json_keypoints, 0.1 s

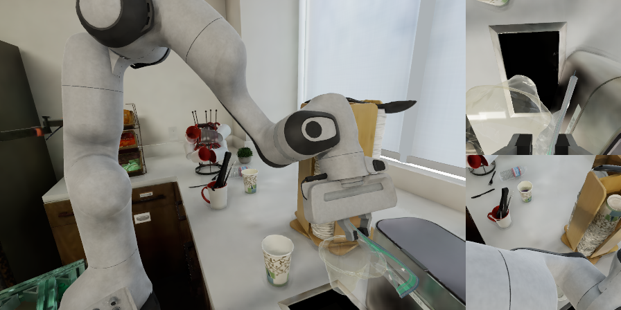R 402 -382 228, -14 -39 -91, 94 -33 -1, 16. Camera -19 -571 519, 54 79 -27, 81 -58 -6
{"arm": {"points": [419.5, -335.7, 337.3, 385.4, -376.3, 228.2, 419.4, -388.1, 227.9]}}

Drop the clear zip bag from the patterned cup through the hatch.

{"arm": {"points": [420.0, -338.2, 328.2, 387.1, -379.3, 219.0, 420.1, -390.4, 218.8]}}
